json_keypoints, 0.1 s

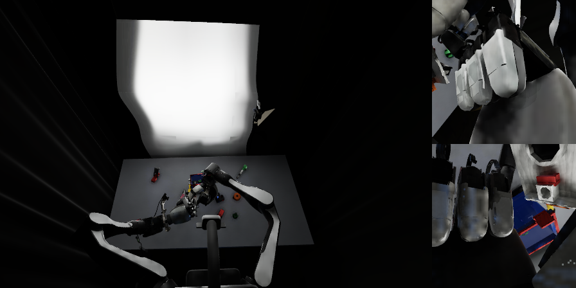R 371 77 153, -28 86 -42, -8 41 91, 73, tips 27 125 76, 31 26 84, 25 75 10, 40 75 -2, 55 74 -17. L 354 103 185, 42 -39 -82, -5 -91 41, 46, tips 33 -110 72, 34 -38 74, 16 -73 11, 30 -72 -4, 44 -72 -18. Camera -43 -9 1192, 62 -3 -79, -2 -100 3
{"right": {"points": [404.8, -26.7, 203.4, 375.2, 58.0, 111.2, 367.5, 96.2, 195.3], "thumb": [27.4, 124.6, 75.9], "index": [31.0, 26.1, 84.0], "middle": [24.9, 74.9, 9.9], "ring": [40.0, 74.7, -1.8], "little": [55.1, 74.2, -17.3]}, "left": {"points": [303.7, 150.3, 282.9, 352.3, 73.2, 198.1, 355.3, 133.2, 170.9], "thumb": [33.2, -109.9, 71.7], "index": [34.3, -37.8, 74.1], "middle": [16.2, -72.8, 11.0], "ring": [30.4, -72.4, -3.6], "little": [43.8, -71.8, -17.8]}}

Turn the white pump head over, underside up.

{"right": {"points": [404.9, -26.6, 203.3, 373.4, 67.0, 130.9, 369.3, 87.2, 175.6]}, "left": {"points": [292.1, 161.7, 308.0, 341.5, 82.6, 224.4, 344.9, 147.8, 195.3], "thumb": [33.3, -109.1, 71.6], "index": [34.4, -38.4, 74.0]}}
